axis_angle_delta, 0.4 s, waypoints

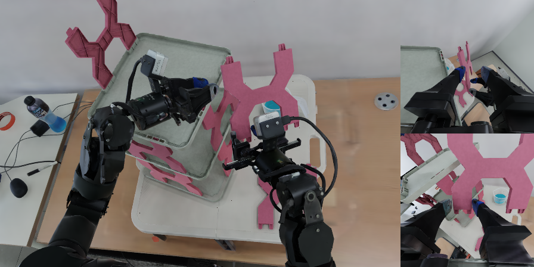R 346 -88 331, 76 58 -30, 49 -81 -32, 41. L 377 -39 457, 62 -73 -29, -62 -68 40, 34. Camera -3 -203 993, 44 27 -86, 14 -96 -23

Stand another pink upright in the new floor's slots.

right position: 2.4 0.0 6.2; rotation: 0.46 -0.82 0.34 13.9; gripper: 0.0
left position: 0.0 0.0 0.0; rotation: 0.44 -0.02 0.90 0.1; gripper: 3.4
